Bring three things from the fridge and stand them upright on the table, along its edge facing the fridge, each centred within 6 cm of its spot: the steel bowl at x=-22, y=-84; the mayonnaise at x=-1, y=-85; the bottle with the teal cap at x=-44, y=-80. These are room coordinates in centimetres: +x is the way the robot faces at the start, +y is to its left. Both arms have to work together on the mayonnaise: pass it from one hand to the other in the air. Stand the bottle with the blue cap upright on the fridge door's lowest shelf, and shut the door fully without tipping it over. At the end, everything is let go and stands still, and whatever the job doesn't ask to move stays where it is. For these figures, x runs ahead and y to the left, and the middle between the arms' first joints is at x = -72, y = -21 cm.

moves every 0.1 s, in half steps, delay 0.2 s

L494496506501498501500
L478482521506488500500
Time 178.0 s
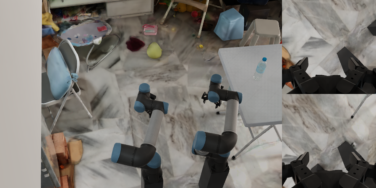C550 R633999653500600500585500448085 L512999631501600500583499445085

L452462543510474502500
L415436568517458503500
L374410591525440506500
L324384605532424508500
L271360611538408511500
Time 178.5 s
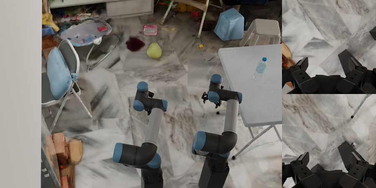C550 R633999653500600500585500448085 L503999638500600507591503459085

L307386585531426509500
L264372574535416511500
L321408547525438509500
L267386535531422512500
L211364514538408516500
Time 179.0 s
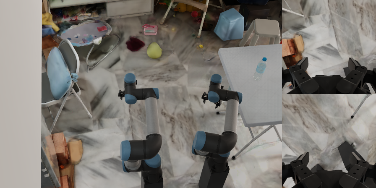C550 R633999653500600500585500448085 L475989651490597521599511496085

L255388505531422515500
L313416496524442510500
L274402470527432513500
L216378432534416518500
L255396436528426515500
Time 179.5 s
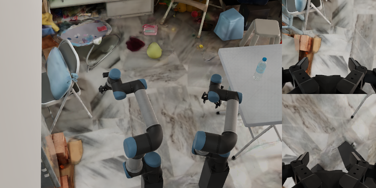C550 R633999653500600500585500448085 L442972653474592529592515535085

L312422445521444513500
L278408408524434516500
L236388360529420522500
L273404374525430517500
L330430397520448515500
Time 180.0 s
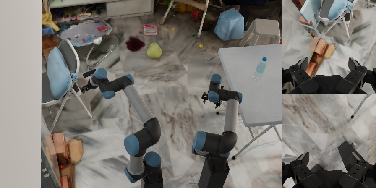C550 R633999653500600500585500448085 L407957643456585529572514567085

L312420362522440517500
L287406316525430520500
L319422338521440519500
L306412301524432522500
L363438349515450516500
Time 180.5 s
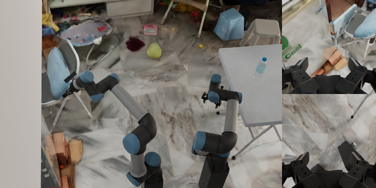C550 R633999653500600500585500448085 L375943621439576522544510589085

L361434326518446519500
L369434318518446519500
L382438319517450517500
L407450348512458516500
L437468394508472511500
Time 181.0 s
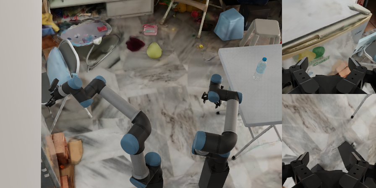C550 R633999653500600500585500448085 L352931593426567508513503599085

L463484436506484506500
L479494467503492503500
L488500484
L493504493
L494504497
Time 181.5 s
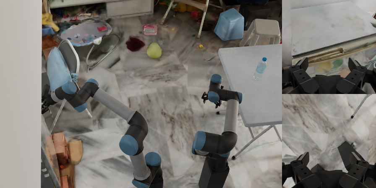C550 R633999653500600500585500448085 L346927582423564503504500600085

L496504498
L497504500
hold
hold
hold
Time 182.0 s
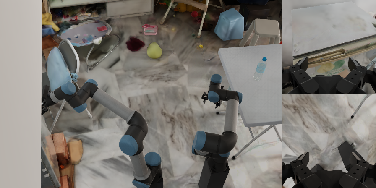C550 R633999653500600500585500448085 L345927582423564503504500600085

hold
L499502501500500500460
L494506503500498500460
L486512505500498500460
L477520505
L472524508500498500460
